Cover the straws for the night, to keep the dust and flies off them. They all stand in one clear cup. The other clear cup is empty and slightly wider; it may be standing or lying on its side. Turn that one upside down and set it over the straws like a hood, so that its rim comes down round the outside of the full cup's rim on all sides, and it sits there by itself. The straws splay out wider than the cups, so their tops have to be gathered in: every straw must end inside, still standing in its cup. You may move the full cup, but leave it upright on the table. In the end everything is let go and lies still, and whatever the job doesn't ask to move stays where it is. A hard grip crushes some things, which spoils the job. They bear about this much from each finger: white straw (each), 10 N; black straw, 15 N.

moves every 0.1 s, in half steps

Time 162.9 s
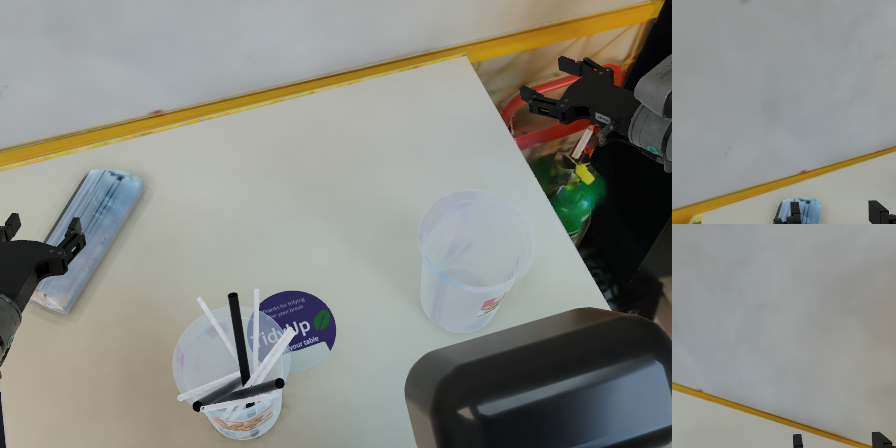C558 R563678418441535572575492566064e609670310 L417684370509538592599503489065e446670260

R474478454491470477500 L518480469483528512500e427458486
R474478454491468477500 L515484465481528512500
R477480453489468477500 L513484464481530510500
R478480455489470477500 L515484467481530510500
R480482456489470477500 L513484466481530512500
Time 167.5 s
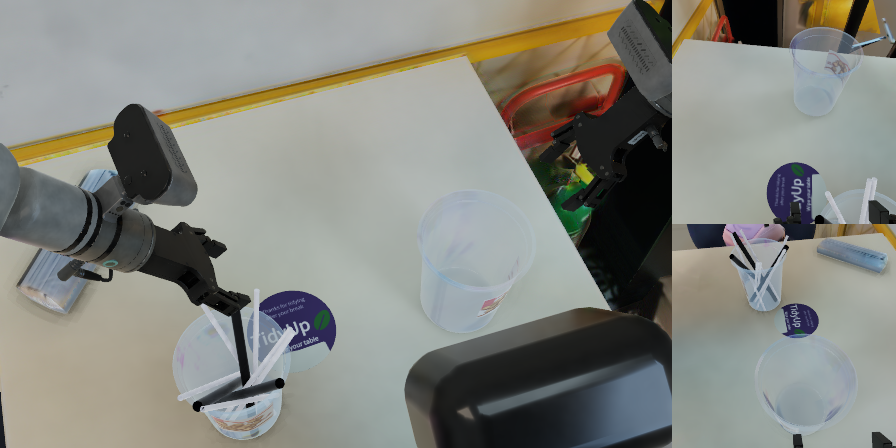C558 R563681380449585488479501598064e618629343 L472681351550584521541498409065e426637288

R510520500 L546512514
R510526502 L557518518500504500500
R516534502500498502500 L573518520500508498500
R510522500 L546510516
R508522500 L544514515502504500500
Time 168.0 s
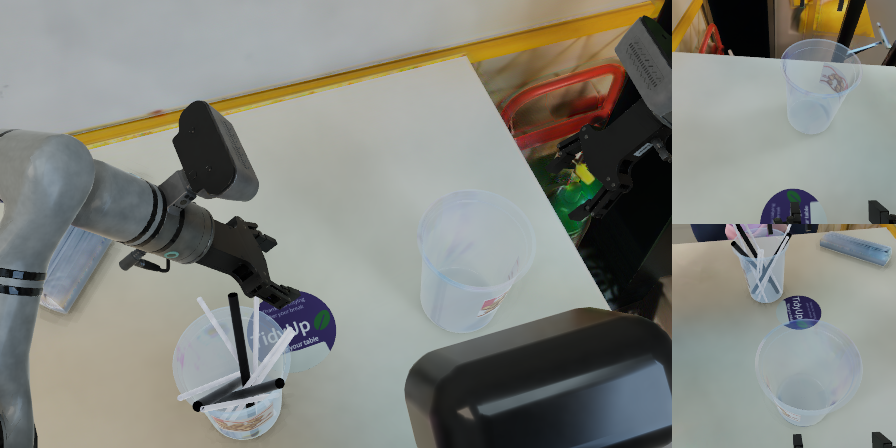C558 R565686381449585488478500597064e618631342 L484685355551584520539498408065e431640294

R508530500500498502500 L555524520
R513538499 L571526520500506498500
R506524500 L546516514
R504524499500498502500 L542520513502504500500
R504532499 L551530517502504500500
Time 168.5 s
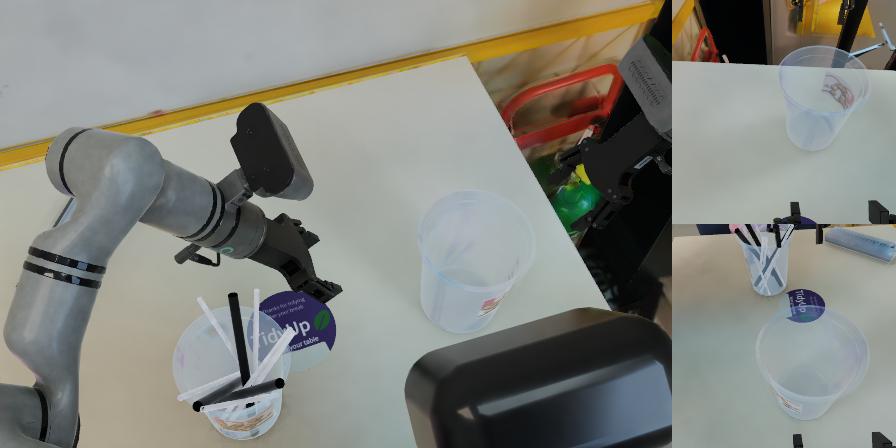C558 R568693381448584487475500597064e618633341 L496691359552584519536499407065e438643298

R507540498498498501500 L565536518500506498500
R502526499 L542522513
R496524499 L539524510502504500500
R492528500501498502500 L538532514502504500500
R497532497 L541534510500506500500
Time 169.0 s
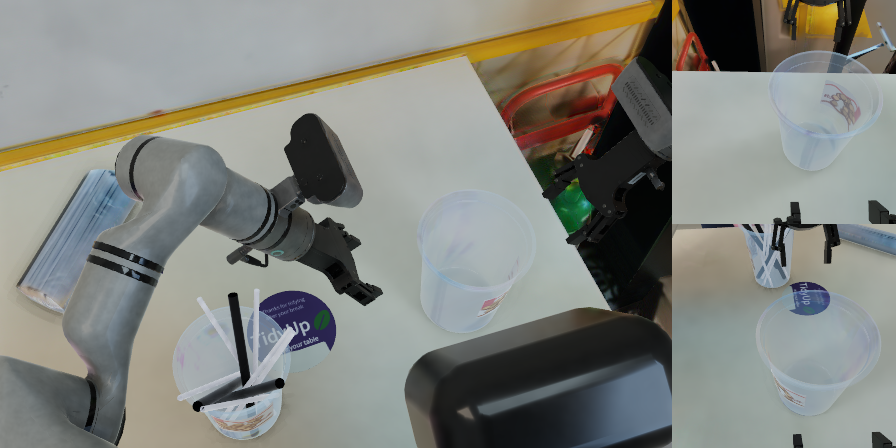C558 R568700380447584486474500596064e617636341 L507698362553583518533500405065e445646301

R499526498500498502500 L532528510
R497520497 L527522507500504500500
R494516499 L521518505
R492514498 L516516504
R494512499 L512514503
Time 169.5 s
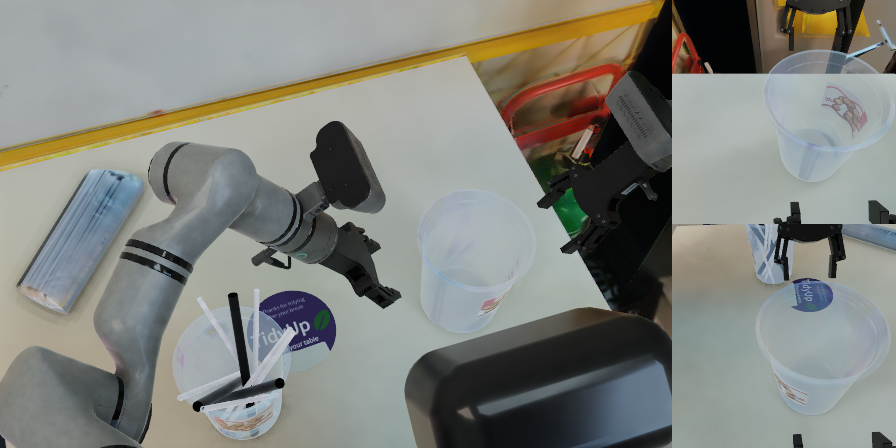C558 R567704380447583485473500596064e616638340 L513703364553583517531499405065e449648303

R495510497500498500500 L510514502502502500500
R494510499 L509514504
R494510499 L510514502500502500500
R494510499 L508514502
R496506499 L506506501
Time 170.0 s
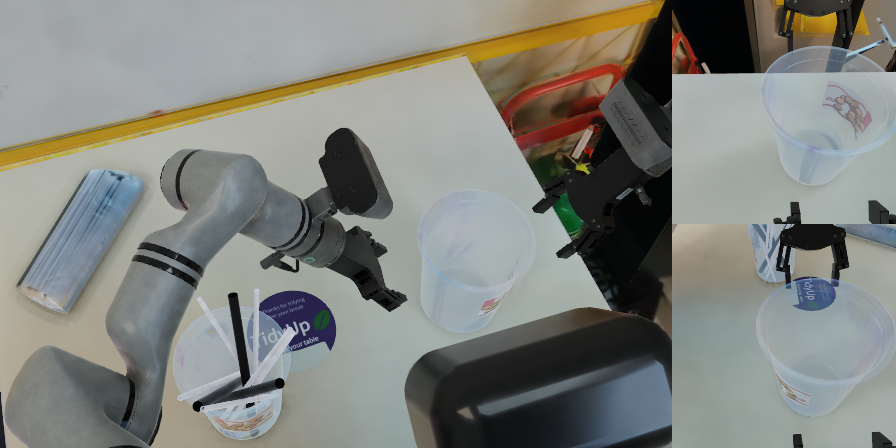C558 R566706379447583485472500596064e615639340 L515706364554583516530500405065e451649303

R498504500
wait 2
R494510499 L505510503
R488518497 L510518502
R479530493 L520528503
R474538489 L525536506
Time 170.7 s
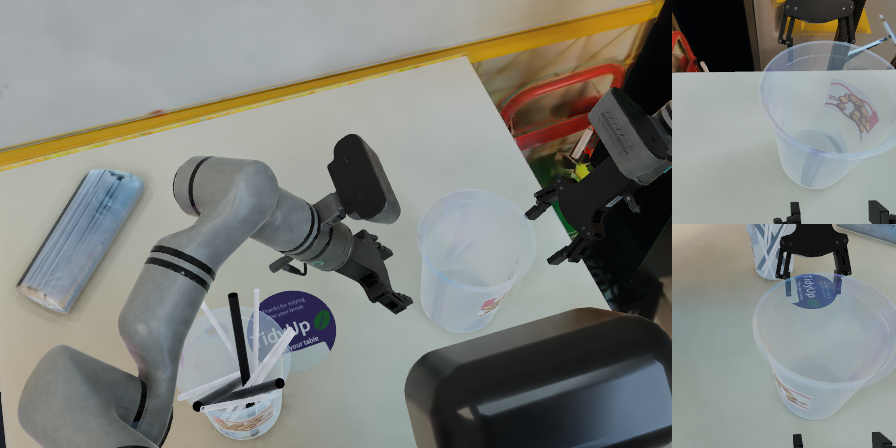C558 R564709379447583485472500596064e614641340 L517709365553583517530500404065e453650303

R468540488 L532538506
R464536487 L537534507
R468524490 L533522506
R474514489 L527512507
R481506493 L521504505
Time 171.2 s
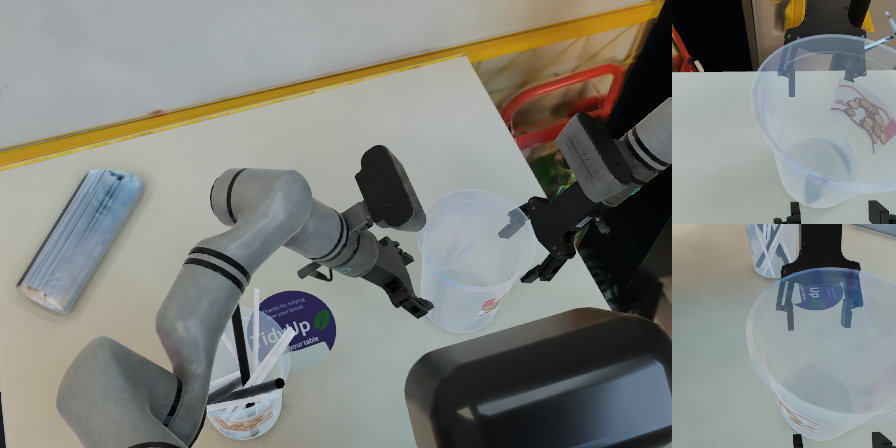C558 R557716377447583485472500596064e612646338 L524717367553583516530500405065e459651305

R483504494 L517502504e503486511
R488502497 L512500503e500486510
R490502498 L507498506
R490500498 L507498506
R489500495 L512498503
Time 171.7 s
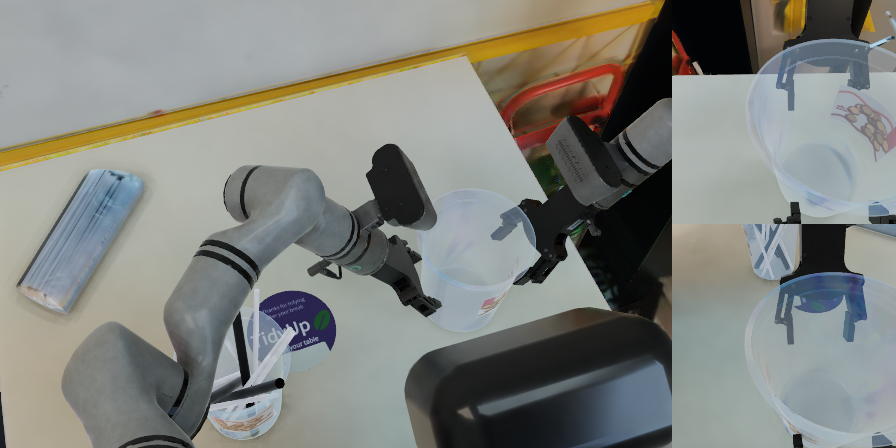C558 R554717376447584485472500596064e612647338 L527717368553583516529500404065e460649307

R489494495 L510492502
R489486493 L508484502
R484472492502500507500 L502470500505504497500
R480462491506502510500 L498458501509506496500e466490496
R474458487513504516500 L489454501518506494500e449500481
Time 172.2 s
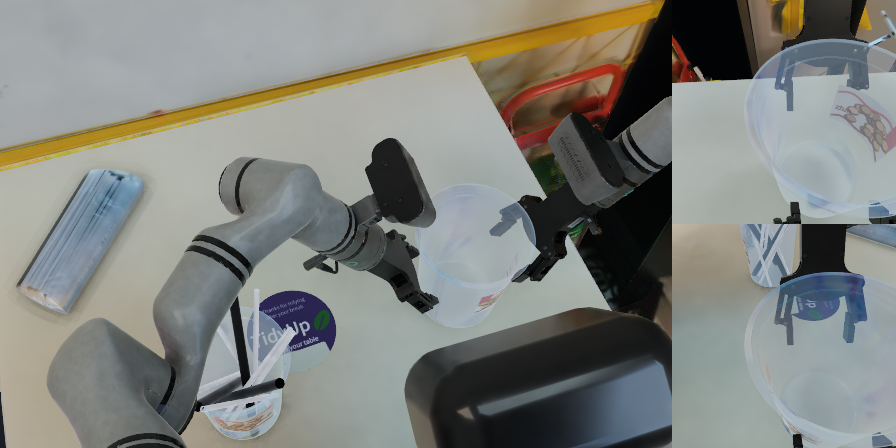C558 R553713375446583488474497596065e614648336 L526714367552584517527503404065e458648307

R470456486518504519500 L485452500525508492500
R467456484521502524500 L482456498532506489500
R463456483524500527500 L479458495535506490500
R460458480526498527500 L475460492535506490500
R457458481526498527500 L475460492533506490500
